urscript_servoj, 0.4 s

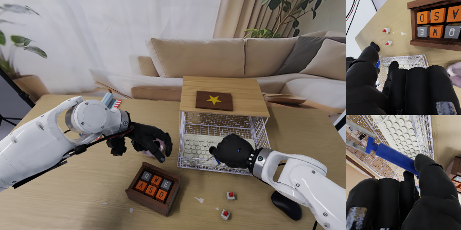R joints -92 -35 71 -113 -73 -22 3, 438 -179 171, 17 27 -95, -79 -54 -30, 16, tips 6 -131 205, 13 -150 194, -20 -127 106, -7 -125 94, 13 -116 90. L joints 40 -47 -30 -98 -7 16 -45, 403 12 223, -61 -66 -44, 74 -29 -60, 36, tips -22 131 208, -3 173 204, -19 130 106, -5 129 94, 12 123 88. Camera 93 -24 719, 70 1 -72, 1 -100 -1
servoj([-1.6071, -0.6150, 1.2360, -1.9702, -1.2683, -0.3778, 0.0587]) # right
rq_move(213) # right
set_thumb([0.006, -0.131, 0.205]) # right
set_index([0.013, -0.150, 0.194]) # right
set_middle([-0.020, -0.127, 0.106]) # right
set_ring([-0.007, -0.125, 0.094]) # right
set_little([0.013, -0.116, 0.090]) # right
servoj([0.7027, -0.8172, -0.5239, -1.7088, -0.1194, 0.2748, -0.7902]) # left
rq_move(155) # left
set_thumb([-0.022, 0.131, 0.208]) # left
set_index([-0.003, 0.173, 0.204]) # left
set_middle([-0.019, 0.130, 0.106]) # left
set_ring([-0.005, 0.129, 0.094]) # left
set_little([0.012, 0.123, 0.088]) # left

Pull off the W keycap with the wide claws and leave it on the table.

servoj([-1.7356, -0.5290, 1.2647, -2.0407, -1.3998, -0.3289, -0.1650]) # right
rq_move(255) # right
servoj([0.5765, -1.0610, -0.5049, -1.4145, -0.1827, 0.2561, -0.9679]) # left
rq_move(156) # left
